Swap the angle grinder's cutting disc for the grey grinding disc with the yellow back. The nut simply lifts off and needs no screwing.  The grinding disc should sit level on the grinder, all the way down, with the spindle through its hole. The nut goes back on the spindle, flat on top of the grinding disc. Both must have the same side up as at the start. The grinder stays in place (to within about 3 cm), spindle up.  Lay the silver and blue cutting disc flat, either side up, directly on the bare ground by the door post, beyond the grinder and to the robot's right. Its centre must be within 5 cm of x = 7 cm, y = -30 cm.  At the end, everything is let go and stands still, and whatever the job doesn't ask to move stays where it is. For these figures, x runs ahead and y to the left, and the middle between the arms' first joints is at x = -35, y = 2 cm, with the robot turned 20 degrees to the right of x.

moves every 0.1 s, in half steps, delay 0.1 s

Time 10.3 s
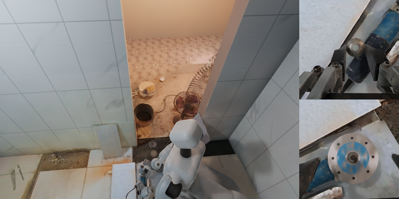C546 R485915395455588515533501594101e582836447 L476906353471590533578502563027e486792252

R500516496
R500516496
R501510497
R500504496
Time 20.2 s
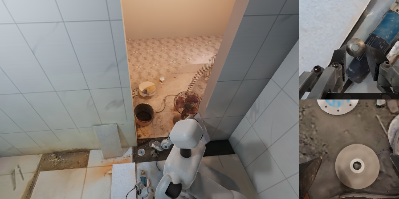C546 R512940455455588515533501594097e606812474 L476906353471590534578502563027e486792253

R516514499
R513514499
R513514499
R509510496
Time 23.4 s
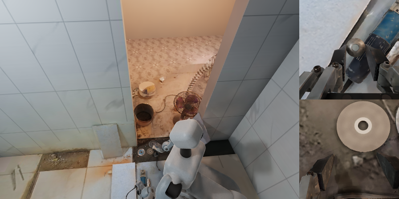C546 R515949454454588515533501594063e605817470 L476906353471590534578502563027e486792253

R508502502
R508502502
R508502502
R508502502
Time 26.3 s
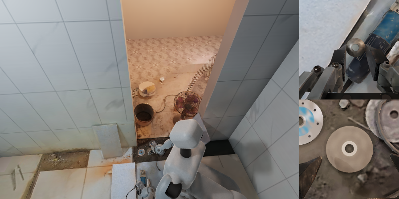C546 R507943460473589538581500559097e600828458 L476906353471590534578502563027e486792253

R480502510499516503500
R482504509500514504500
R487500509502508503500
R489496505
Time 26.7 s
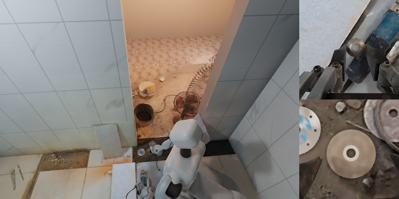C546 R505945461477589540586500551097e598830455 L476906353471590534578502563027e486792253

R487492506
R488492503
R488492503
R488492503
R488494503
R488494503
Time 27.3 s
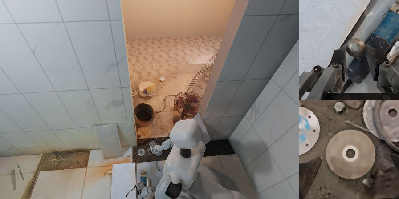C546 R505945461477588541587500550097e597831455 L476906353471590534578502563027e486792253

R489494502
R491494501
R491496501
R492496503
R492496503
R492496503
R492496503
R492496503
R494496502
R496498500
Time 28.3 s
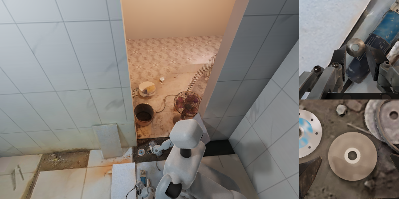C546 R504944461476588541587500550097e597831455 L476906353471590534578502563027e486792253

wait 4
R497508499
R497514499
R498518501
R501516502
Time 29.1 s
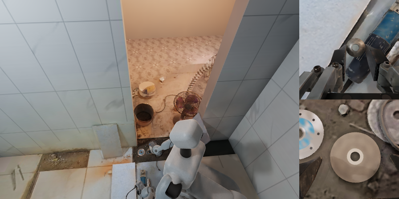C546 R503946461476588541587501550097e596831454 L476906353471590534578502563027e486792253

R503514501
R502516499
R502516499
R503510498499500498487
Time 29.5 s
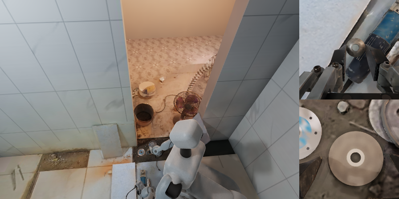C546 R503949461476588541587501550097e595832453 L476906353471590534578502563027e486792253

R504504500500500500487
R502502499500500500468
R503502498500500500475
R503502498499500498484
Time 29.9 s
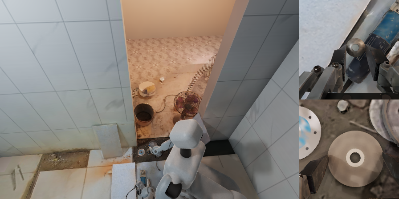C546 R503949462475588541587501550078e595832453 L476906353471590534578502563027e486792253

R503502498499500498484
R503502498499500498484
R503502498
R503502498
R503502498
R503502498
R503502498
R503502498
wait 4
R502480499
R502456499
R486420485502490503490
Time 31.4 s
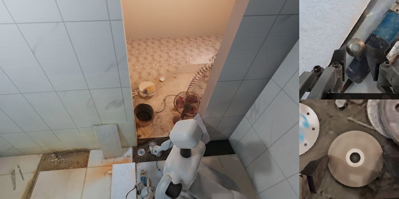C546 R505947461478589540587500549078e596832454 L476906353471590534578502563027e486792253

R475398469500480504490
R469392448500474504490
R469392444500474504490e522482516
R464398433499472506490e515490509
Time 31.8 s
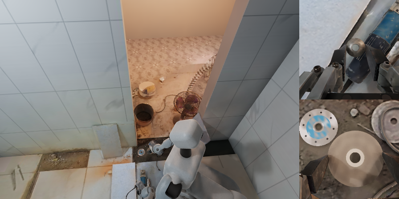C546 R503930454473589537579499561078e600827459 L476906353471590534578502563027e486792253

R465404430499472506490
R466432432500476504490
R467458433500480504490
R470470431499480503490
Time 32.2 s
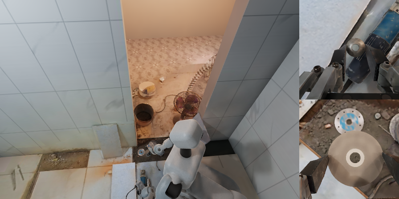C546 R499915439466589531567500574078e601826460 L476906353471590534578502563027e486792253

R478478459500488504490
R477486460500490504490e491516479
R474492445501486502490e485524469
R471494428499484503490
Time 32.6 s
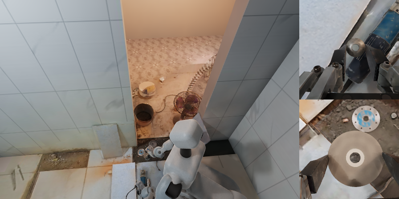C546 R496912428462589527559500581078e598829457 L476906353471590534578502563027e486792253

R480496461501490502490
R481496460501490502490
R475494450502488503490
R472496430499484503490
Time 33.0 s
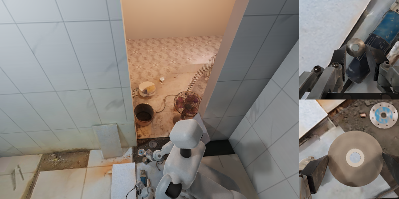C546 R493912417460589523551500586078e595832453 L476906353471590534578502563027e486792253

R480496461501490502490
R478496462501490502490e483514478
R475496454501488502490
R476498444499490503490
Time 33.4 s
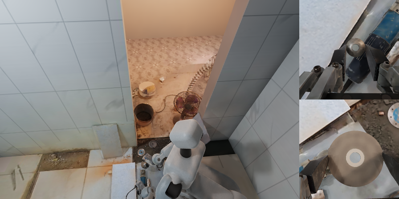C546 R489912406458589520543500590078e590835448 L476906353471590534578502563027e486792253

R481498460501492502490
R486498478
R485502488501496502490
R487508487502494503490
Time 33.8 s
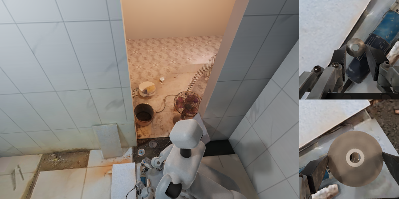C546 R487913398457589517538501593078e587837444 L476906353471590534578502563027e486792253

R487508487500494504490
R488506489e481496507
R487504494501498502490e478496510
R487502494
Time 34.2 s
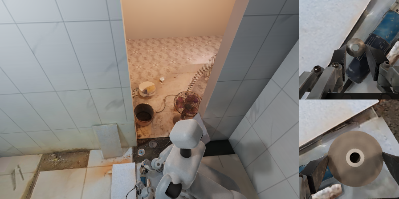C546 R487915395456589515535501594078e585837444 L476906353471590534578502563027e486792253

R490502495501498502490
R491504497
R491506504
R491502504
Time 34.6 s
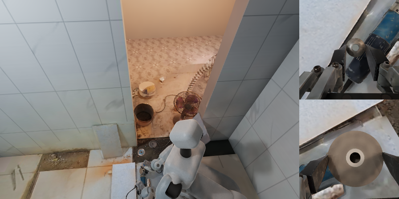C546 R486917394456589515533500594078e583837444 L476906353471590534578502563027e486792253

R491496504
R491494504
R491494504
R491494504
R491494504
R491494504
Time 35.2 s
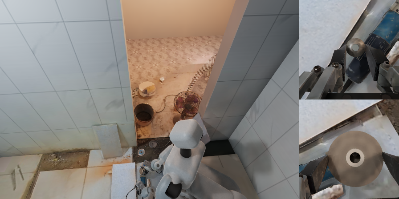C546 R486918394456589515533500594078e583837444 L476906353471590534578502563027e486792253

R492496503
R495498503
R497498502
hold
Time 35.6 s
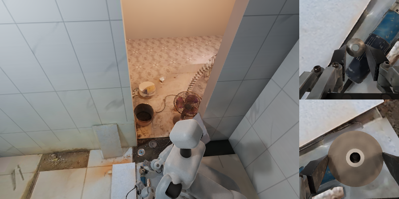C546 R485917394456588515533501594078e583837444 L476906353471590534578502563027e486792253

hold
R498500504
R498502504
R498508504
R498512504
R499514503
R500514500
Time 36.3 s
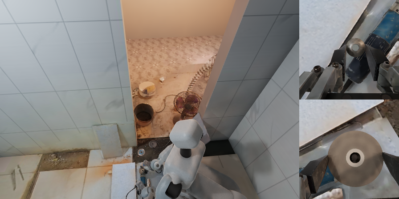C546 R485919395455588515533501594078e583837444 L476906353471590534578502563027e486792253

R499512498
R500512500e490496506
R500512500e491496508
R499508503
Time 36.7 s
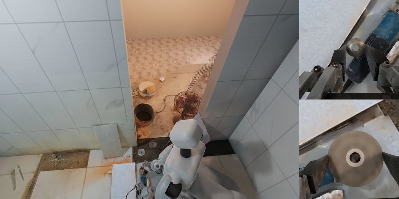C546 R485921394455588515533501594078e582837445 L476906353471590534578502563027e486792253

R500504504
hold
hold
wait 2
R500500500500500500524
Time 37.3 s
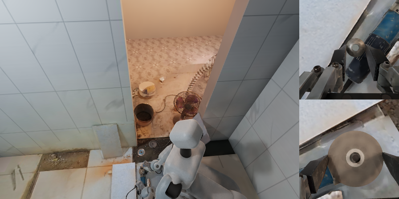C546 R485922394455588515533501594078e581837445 L476906353471590534578502563027e486792253

R500500500500500500524
R500500500500500500519
R500500500500500500506
hold
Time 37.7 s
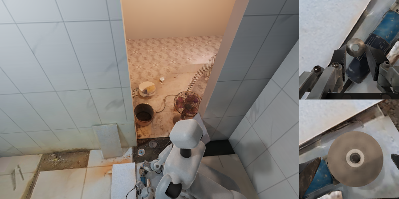C546 R485922395455588515533501594100e581837445 L476906353471590534578502563027e486792253

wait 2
R502474499
R500448500
R504442521 L502500518
R515450545 L507500536
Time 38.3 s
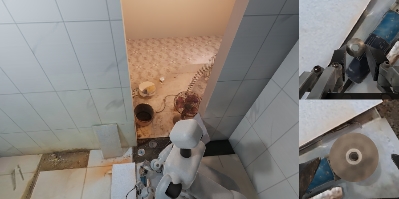C546 R485916395456588515533500594101e582836447 L476906353471590533578502563027e486793253

R519462552 L505498542
R517474549 L504500550
R521484555 L505502563
R527490564 L509500573
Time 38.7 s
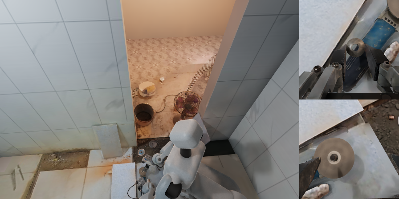C546 R490910406455588515533501594101e588831455 L478906363471590533578501563027e485800258

R525490560 L507500569
R526492559 L507502569
R526492559 L505502571e509556551
R526492559e529456545 L507504569e510554553
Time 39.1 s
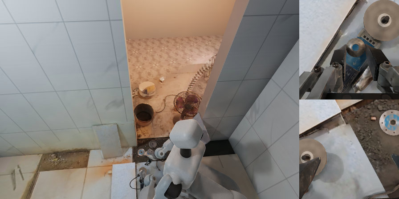C546 R495909419455588515533500594101e596824464 L481906378471590534578501563027e486812268

R522492553e524456541 L507506559
R518492546 L505506549
R516494532 L500504540
R507496519 L499504524
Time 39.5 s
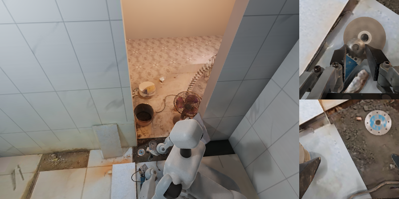C546 R500908429456588515533500594101e601817471 L483907390471590534578501563027e487821278

R504496514 L500510514
R504496514 L498516511e485502521
R506496520 L500516514e482500524
R504496514 L498514511
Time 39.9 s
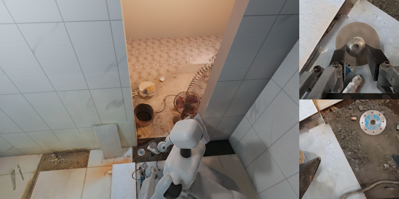C546 R501907433456588515533500594101e603814473 L483909394471590534578501563027e486823282

R502496511 L499512510
R504496509 L498512508
R503496508e498486511 L497508507
R499498503e493488512 L498508501
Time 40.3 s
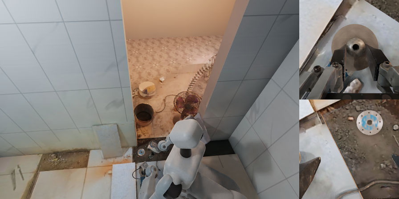C546 R502907435456588515533500594101e604812474 L483911396471590534578501563027e485824285

L498510501
L498508501e490496506
L500504500e490496506
hold
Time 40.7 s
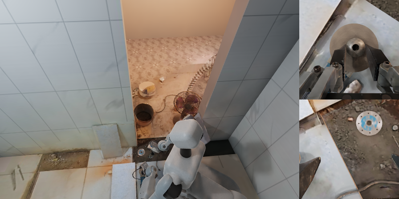C546 R502907435455588515533500594101e603811476 L484913396471590534578501563027e485824286

L496502498
L496502498
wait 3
L498502497
L501504497
L501508497
L502510499
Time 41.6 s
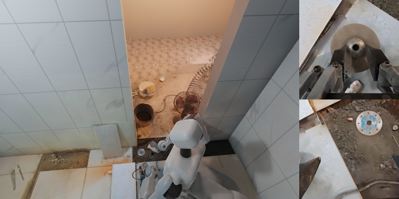C546 R502907435455588515533500594101e603811476 L483913396471590534578501563027e484823286

L502512499
L503514501
L503514501
L503514501
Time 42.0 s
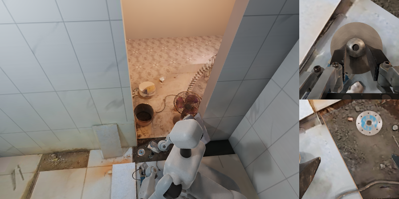C546 R502907435455588515533500594101e603811476 L483915396471590534578502563027e485824286

L504508500
L504504500
hold
hold
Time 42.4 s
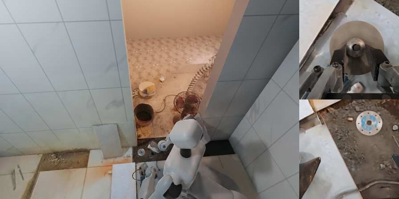C546 R502907435455588515533500594101e603811476 L483917396471590533578502563027e485824287

L503502501500500500524
L503502501500500500524
L502500499500500500519
L502500499500500500505
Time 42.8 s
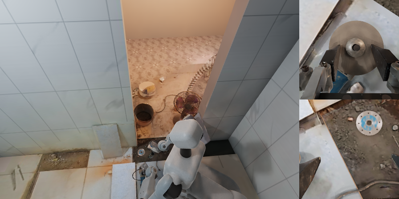C546 R502907435455588515533500594101e603811476 L483917396471590534578502563047e485824287

hold
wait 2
L502470499
L502440499
L507412488
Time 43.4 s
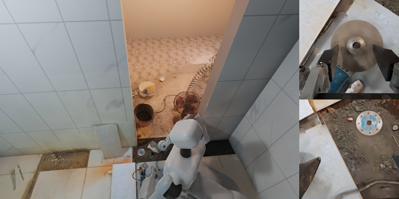C546 R502907435455588515533500594101e603811476 L483914395471590533578502563050e485823285

L510398475
L513416475
L514436481
L510468489
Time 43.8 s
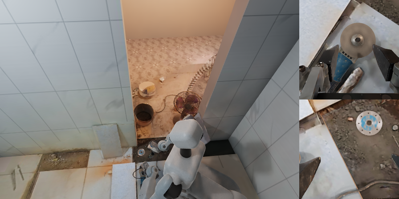C546 R502907435455588515533500594101e603811476 L485897390471590533577502563050e483818279

L505490497
hold
hold
hold
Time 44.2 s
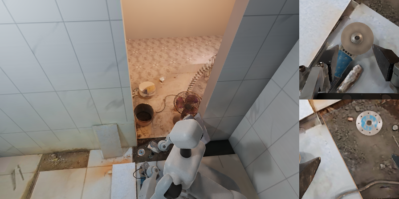C546 R502907435455588515533500594101e603811476 L486894389471590534578502563050e483817278

hold
hold
hold
hold
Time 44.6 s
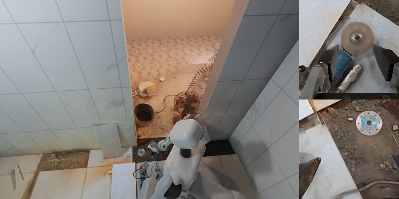C546 R502907435455588515533500594101e603811476 L486894389471590534578502563050e483817278

hold
hold
hold
hold
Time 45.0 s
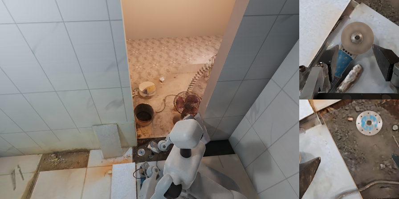C546 R502907435455588515533500594101e603811476 L486894389471590534578502563050e483817278

hold
hold
hold
hold
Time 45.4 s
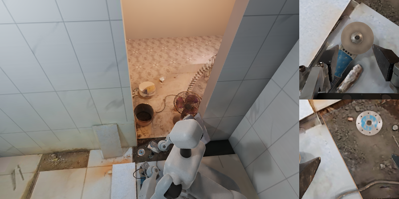C546 R502907435455588515533500594101e603811476 L486894389471590534578502563050e483817278

done
